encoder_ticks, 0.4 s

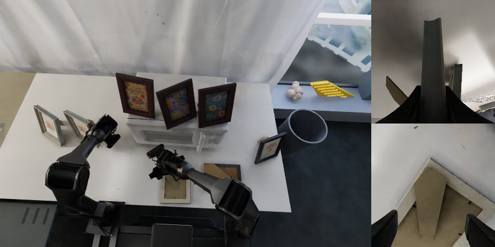R joints 59 109 -80 -2 61 26, 195 41 104, 7 4 -100, 57 -82 1, 71. L joints 1 100 -62 45 64 94, 323 413 130, 6 62 -78, -87 42 26, 20. Camera 4 -38 992, 43 1 -90, 7 -100 2
2723,3291,1138,2022,2739,2347,71,2062,3191,1341,2562,2776,3116,20

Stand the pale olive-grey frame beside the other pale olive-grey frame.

2723,3291,1137,2022,2739,2347,72,2097,3240,1332,2630,2768,3135,0
